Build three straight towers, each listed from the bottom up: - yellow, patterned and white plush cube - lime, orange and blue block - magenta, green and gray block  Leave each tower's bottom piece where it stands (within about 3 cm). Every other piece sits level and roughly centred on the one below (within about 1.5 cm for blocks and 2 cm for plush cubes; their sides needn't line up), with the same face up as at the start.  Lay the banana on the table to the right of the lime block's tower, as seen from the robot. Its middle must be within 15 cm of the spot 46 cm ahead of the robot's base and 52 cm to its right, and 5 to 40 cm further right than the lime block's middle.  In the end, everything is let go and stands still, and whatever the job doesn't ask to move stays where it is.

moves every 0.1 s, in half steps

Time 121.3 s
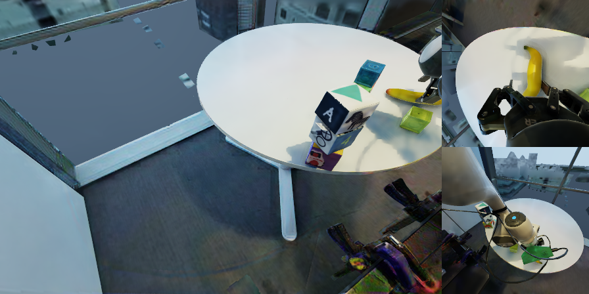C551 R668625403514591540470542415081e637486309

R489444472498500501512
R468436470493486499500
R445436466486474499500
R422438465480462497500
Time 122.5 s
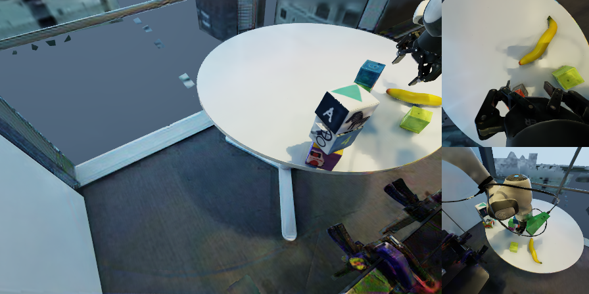C551 R639605400501597524525523406088e628470297

R417444472475448495500e499468464
R420444475477448494500
R426446476476448493500
R433448477477450494500
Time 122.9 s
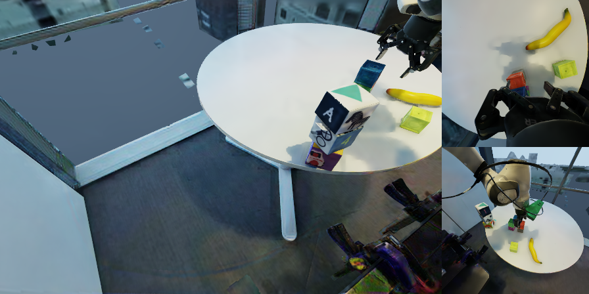C551 R625599399498599514549514414088e626467294

R443452478478456493500
R458460482481464494500
R467466481485470492500
R474472482486474494500
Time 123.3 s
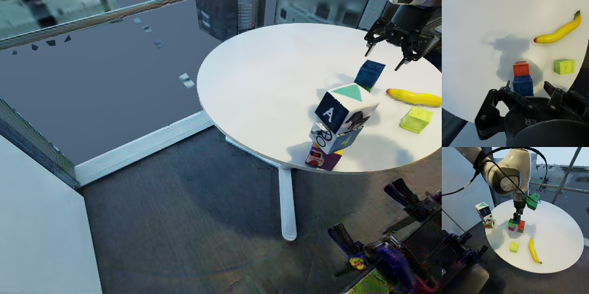C551 R616594399497600507564507424088e625466293

R479476482487476493500
R483478482488480495500
R487482484490484494500
R491484484490486494500
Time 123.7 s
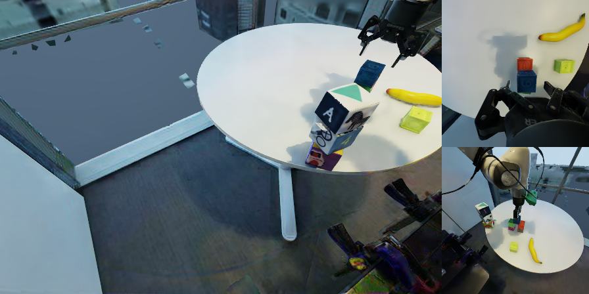C551 R612592398498600503572504430088e624466293

R497486486492490493500
R500494487493492495500
R500502487493492495500
R502506487493492495500
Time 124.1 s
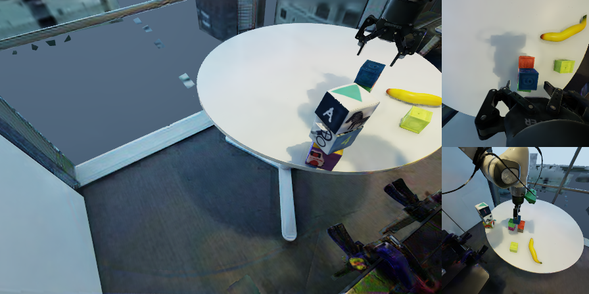C551 R610591398498600502574503433088e623466293

R505506488493494495500
R508504489493496495500
R509500491494498497500
R510498493494498497500
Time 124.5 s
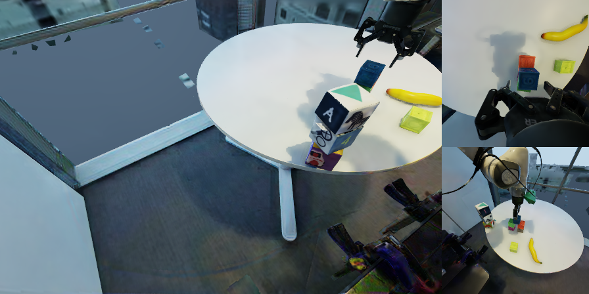C551 R610592397498600501575502434088e623467294

R510498493495500496500
R508498493
R504500495
R503500496
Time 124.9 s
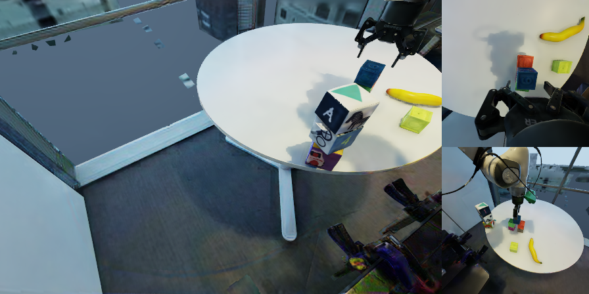C551 R611592396500600499576500435088e623467294

hold
hold
hold
hold
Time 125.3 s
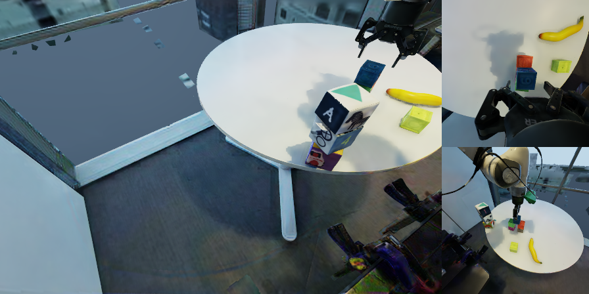C551 R611592396500600499575499434088e624467294

hold
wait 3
R502514499
R504526498
R504528498
